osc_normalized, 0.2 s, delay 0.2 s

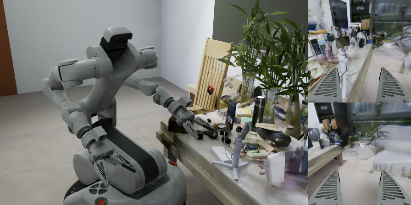R 336 -267 174, 93 -2 -38, -2 -100 0, 119. L 338 253 183, 93 -1 -36, 0 -100 3, 119. Base. Camera 1153 -879 846, -68 65 -34, 69 72 0

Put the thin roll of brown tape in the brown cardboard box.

[0.000, 0.000, 0.000, 0.000, 0.000, 0.000, -0.98, 0.000, 0.000, 0.000, 0.000, 0.000, 0.000, -0.98, 0.052, -0.001, -0.010]
